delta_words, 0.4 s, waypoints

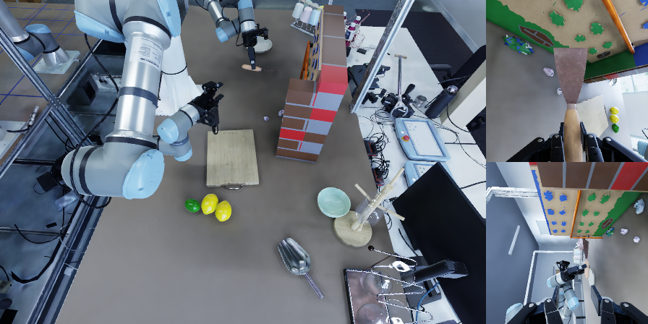R -89 674 839, 56 6 82, -2 100 -6, 55. L 60 785 1162, 15 68 -71, -13 -70 -70, 28. Camera 1000, 0 82 58, 100 -1 0

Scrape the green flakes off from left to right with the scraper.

R left 10 up 2 near 37 tipaway 1 tipright 1 close 1 L right 6 down 62 away 33 tipaway 35 tipright 9 close 28
